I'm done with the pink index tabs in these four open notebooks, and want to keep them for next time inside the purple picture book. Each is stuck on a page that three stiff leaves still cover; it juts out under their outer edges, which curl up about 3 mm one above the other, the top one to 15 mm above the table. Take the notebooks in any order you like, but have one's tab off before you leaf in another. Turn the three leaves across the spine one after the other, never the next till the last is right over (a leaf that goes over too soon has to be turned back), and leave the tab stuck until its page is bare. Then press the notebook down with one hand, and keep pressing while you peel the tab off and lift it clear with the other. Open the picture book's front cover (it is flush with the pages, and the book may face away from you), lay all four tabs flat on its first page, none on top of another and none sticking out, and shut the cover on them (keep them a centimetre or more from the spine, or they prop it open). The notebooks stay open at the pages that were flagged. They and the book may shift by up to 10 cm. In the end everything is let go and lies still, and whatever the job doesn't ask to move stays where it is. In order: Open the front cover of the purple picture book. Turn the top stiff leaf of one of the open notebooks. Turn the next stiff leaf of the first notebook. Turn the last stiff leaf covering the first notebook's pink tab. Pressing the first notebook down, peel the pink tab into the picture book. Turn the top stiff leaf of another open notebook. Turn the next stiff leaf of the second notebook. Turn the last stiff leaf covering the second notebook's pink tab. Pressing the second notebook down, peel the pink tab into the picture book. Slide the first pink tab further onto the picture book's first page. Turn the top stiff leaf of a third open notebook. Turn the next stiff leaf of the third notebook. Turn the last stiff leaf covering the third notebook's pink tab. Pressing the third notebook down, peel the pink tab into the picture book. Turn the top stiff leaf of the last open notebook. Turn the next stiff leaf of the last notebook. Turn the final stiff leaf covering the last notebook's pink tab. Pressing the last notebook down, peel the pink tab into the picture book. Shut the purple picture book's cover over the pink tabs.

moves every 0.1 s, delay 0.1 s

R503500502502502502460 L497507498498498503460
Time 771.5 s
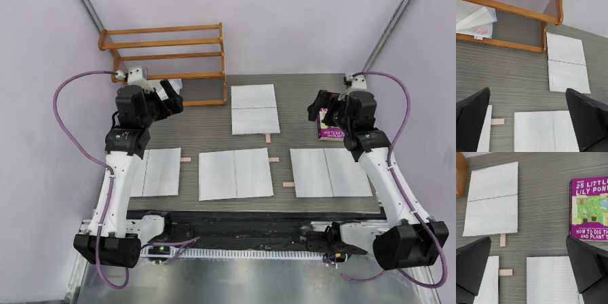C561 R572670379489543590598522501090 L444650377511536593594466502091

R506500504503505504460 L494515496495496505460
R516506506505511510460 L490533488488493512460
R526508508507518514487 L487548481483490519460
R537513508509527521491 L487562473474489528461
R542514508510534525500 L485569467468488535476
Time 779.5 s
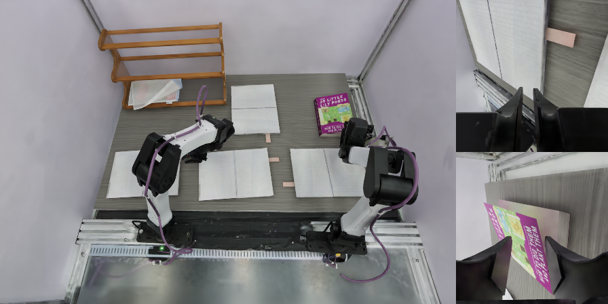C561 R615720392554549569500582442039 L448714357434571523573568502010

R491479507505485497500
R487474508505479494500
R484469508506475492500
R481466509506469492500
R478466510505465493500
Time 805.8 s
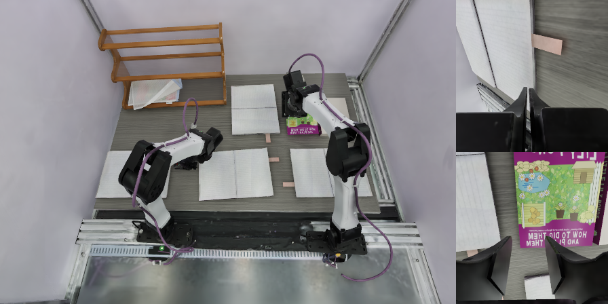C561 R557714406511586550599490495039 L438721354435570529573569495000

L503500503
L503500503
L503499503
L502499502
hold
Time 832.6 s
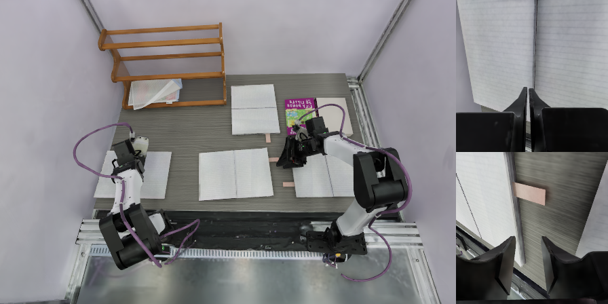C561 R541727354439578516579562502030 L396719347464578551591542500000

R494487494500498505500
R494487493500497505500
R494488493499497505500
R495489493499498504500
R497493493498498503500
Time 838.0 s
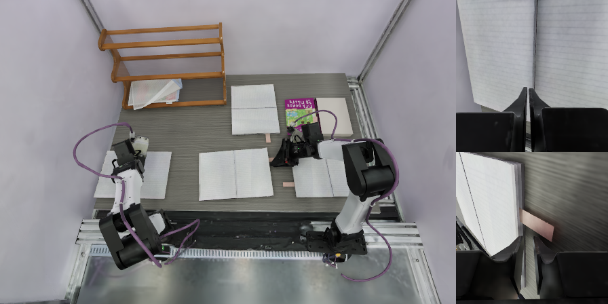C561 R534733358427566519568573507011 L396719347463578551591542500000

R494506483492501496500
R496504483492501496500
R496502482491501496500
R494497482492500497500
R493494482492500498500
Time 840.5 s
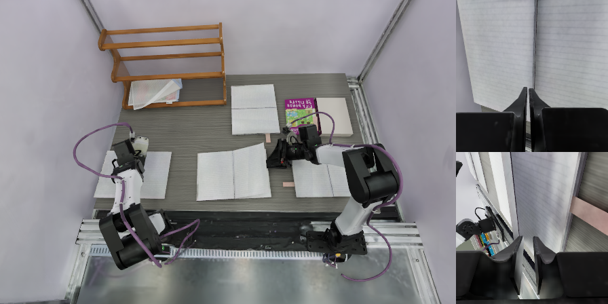C561 R525723353415550514551586502011 L396719347463578551591542500000

hold
R496499501498502499508
R492495502497505499508
R479486502497505498506
R469478503498506497500
R456471503500504497500
R449465508501505498500
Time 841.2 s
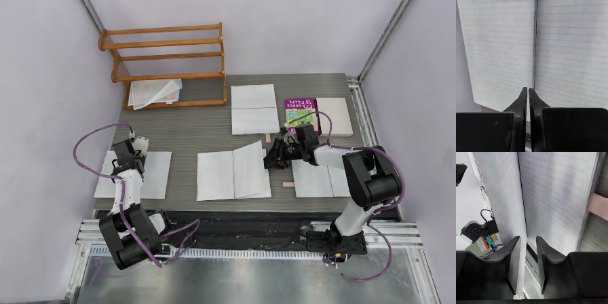C561 R520720351415551514551586497019 L396719347463578551591542500000

R445466514503506498500
R442470515504506499500
R440481513504505499500
R438491512504505499500
R447506510502504498500
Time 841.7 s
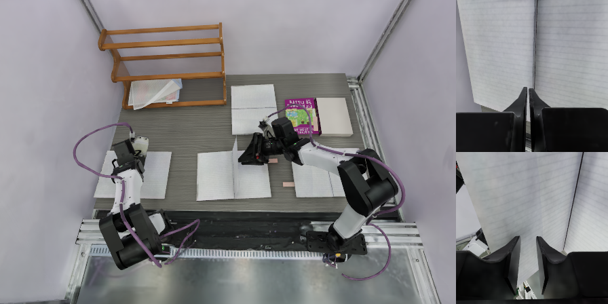C561 R499708351414549514550587501019 L396719347463578551591542500000

R456517506501502496500
R489519504501501493500
R515517504502500490500
R544513505503499487500
R564512502503498483500
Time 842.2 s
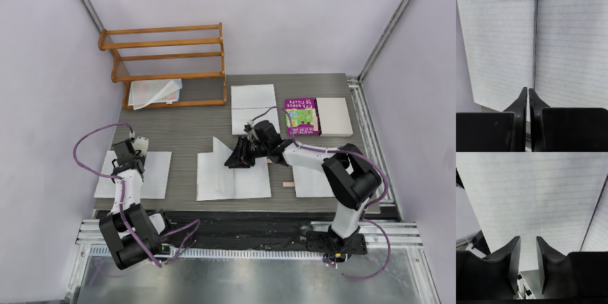C561 R490713349416554510554584500019 L396719347463578551591542500000

R578511501504498483500
R580513497504496483500
R578521494503495483500
R576527493502494483500
R569529493501495485500
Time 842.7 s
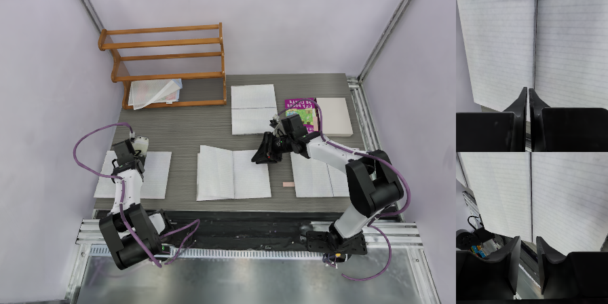C561 R518715354426566516567574502019 L396719347463578551591542500000

R563528494500496487500
R545521495500497491500
R531515496499499494500
R515510494499498496500
R506507493499497497500
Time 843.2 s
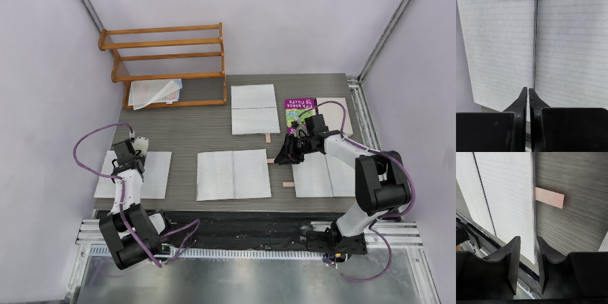C561 R538721355434573519574567501019 L396719347463578551591542500000

R503506493498497497500
R502505493498497498500
R502505494498498498500
R502505494498498498500
R501504495498498498500
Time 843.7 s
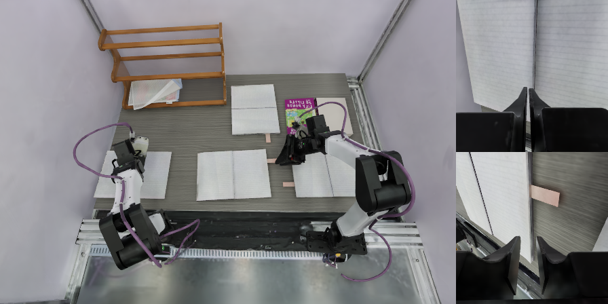C561 R539722355434573518575566502019 L396719347463578551591542500000

R501504496
R501503498
R500502500
hold
R499501502
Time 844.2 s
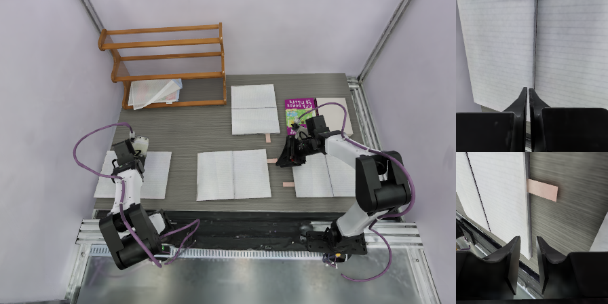C561 R539722353435574515575566502019 L396719347463578551591542500000

R499501502
R499501502
R500500502
R500499503
R500499503
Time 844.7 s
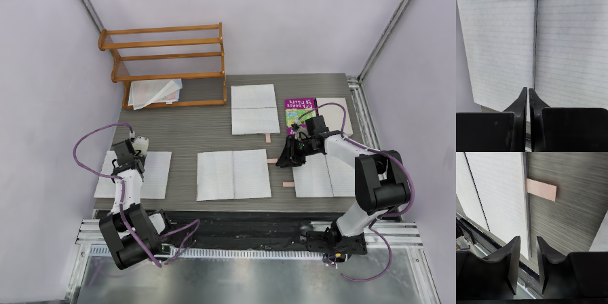C561 R539723353435575515576565502019 L396719347463578551591542500000

R499499503
R499499503
R500498503
R500498503
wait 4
R500500500500501500490
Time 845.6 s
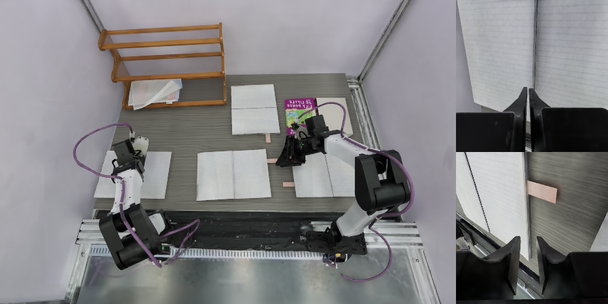C561 R539723354435575515576565502019 L396719347463578551591542500000

R500500500500501500490
R500500500500501500493
hold
hold
hold
hold
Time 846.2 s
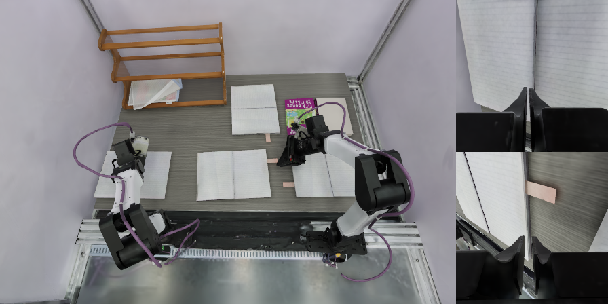C561 R539723354436575515576565502008 L396719347463578551591542500000

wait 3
R500500498
R500501498
R500500498
R501501498
R501501498
R501501498
hold
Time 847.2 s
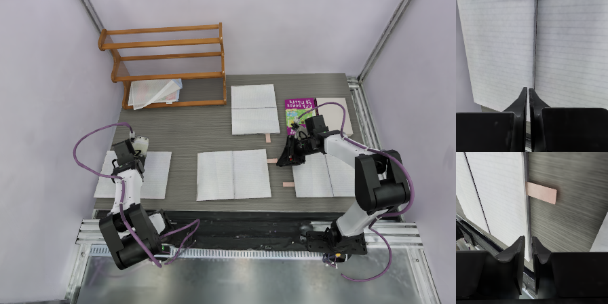C561 R539723354435575516576565502008 L396719347463578551591542500000

hold
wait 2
R496501504502500502500
R492503507504500504500
R489510504504499506500
R486516501503498507500
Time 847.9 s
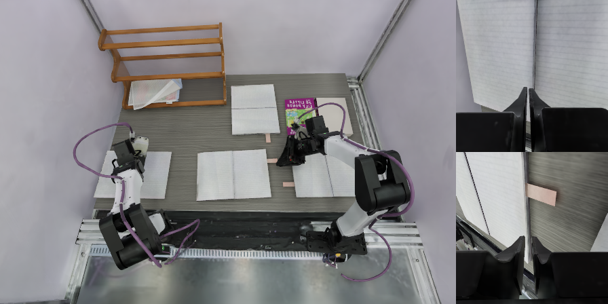C561 R539723354435574518575566503008 L396719347463578551591542500000

R487523498501499504500
R489528499499499502500
R491527499
R494524499497500501500
R495519499
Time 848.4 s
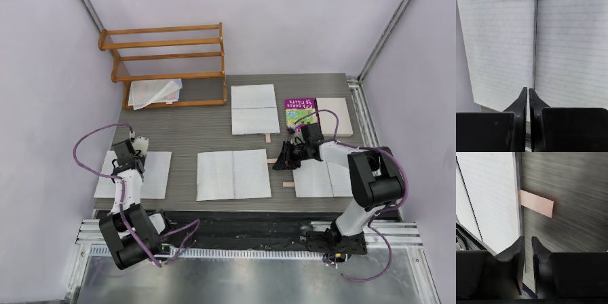C561 R536731353433572518574567505008 L396719347463578551591542500000

R496516499
R495514499
R496514499
R496513499497500500500
R496515498496500500500
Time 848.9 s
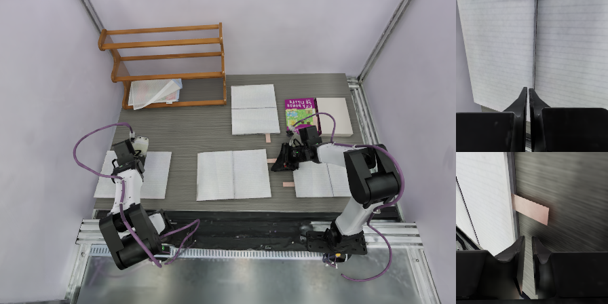C561 R535733353433571519573568505008 L396719347463578551591542500000

R495516497496500499500
R495517496496500499500
R493517495496500498500
R493517494495500498500
R492514494495500497500
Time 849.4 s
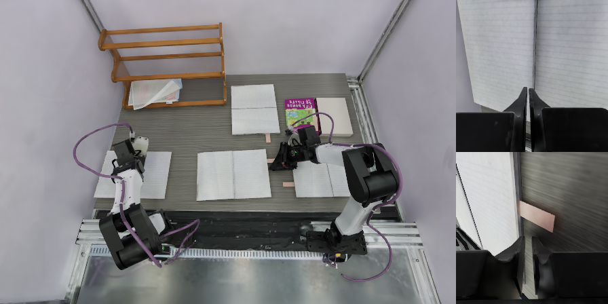C561 R533733354431570520572569505008 L396719347463578551591542500000

R492512495495500497500
R492506496496500497500
R492502497496499497500
R492500495496499497500
R492498494495499498500
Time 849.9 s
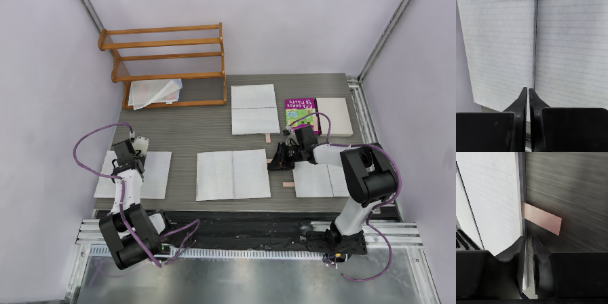C561 R530733354432571520573569504007 L396719347463578551591542500000

R492494494495499499500
R491490494495499500500
R487482495496497504500
R484474498498497508500
R484469503500498514500
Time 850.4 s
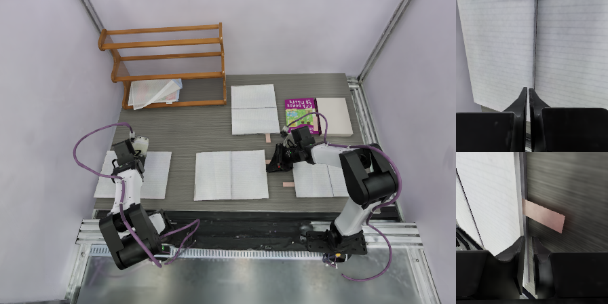C561 R529733352434573517574567502007 L396719347463578551591542500000

R484465505501498520500
R484470502499498522500
R486478499498498522500
R491487497497499516500
R494491497497499511500
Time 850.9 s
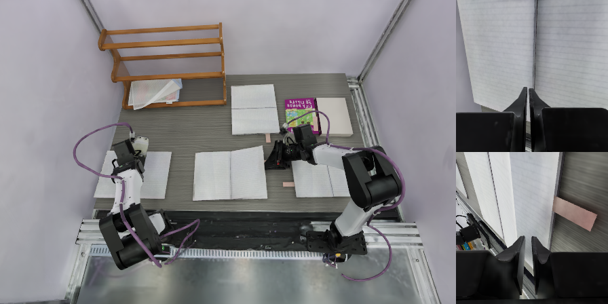C561 R524726352423561517562578503007 L396719347463578551591542500000

R496492501499499508500
R497493502499499506500
R498495501499499505500
R499496500499499504500
R500498500499499503500
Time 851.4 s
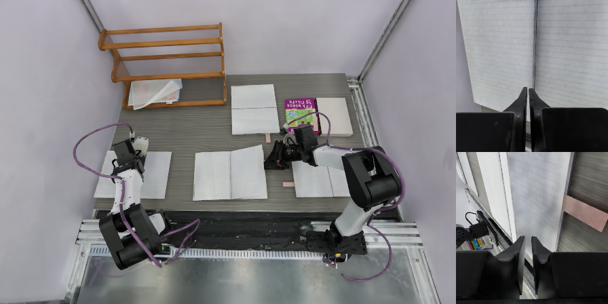C561 R523724352419557516558582502007 L396719347463578551591542500000

hold
hold
hold
R500503500
R500503500
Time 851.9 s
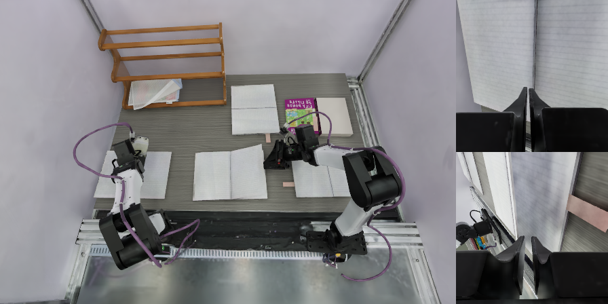C561 R523723352417554515555583502007 L396719347463578551591542500000

R500503500
hold
hold
hold
hold
R495496502499503499493
